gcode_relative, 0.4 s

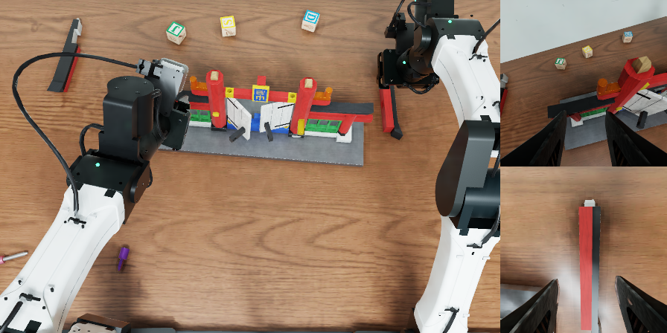R 512 -258 66, 28 6 -96, 5 -100 -4, 57. L 396 159 191, 79 -20 -58, -31 -95 -10, 42. Camera 31 37 885, 33 -1 -94, 1 -100 1

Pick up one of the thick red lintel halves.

T1 G91 G1 X0.0 Y0.9 Z1.1 A0.0 B0.0 C0.3 S58.1
T2 G91 G1 X-18.2 Y43.2 Z-8.3 A1.4 B4.0 C-4.5 S42.3
